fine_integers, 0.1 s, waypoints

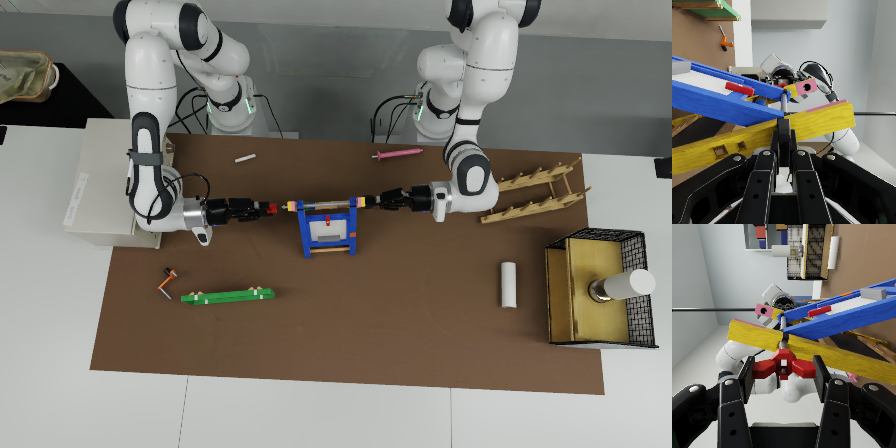R 509 -160 271, -10 100 0, 0 0 -100, 56. L 477 118 271, 10 -100 0, 0 1 100, 11. Camera 875 42 1449, -27 -1 -96, -4 100 0
50851,-16018,27056,-15704,-743,764,5598,47746,11826,27117,15644,795,767,1077

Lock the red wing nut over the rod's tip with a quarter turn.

50927,-16023,26985,-15671,-645,795,1596,47631,11905,26982,15722,836,849,10
